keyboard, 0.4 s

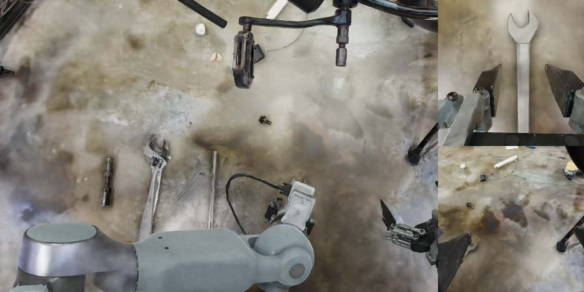R 324 1090 161, -24 57 78, 95 0 30, 101. L 149 1305 164, 15 91 39, 93 0 -37, 43. Camera 1332, 0 98 21, 100 0 0

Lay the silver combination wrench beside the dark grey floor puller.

L> f11 w1
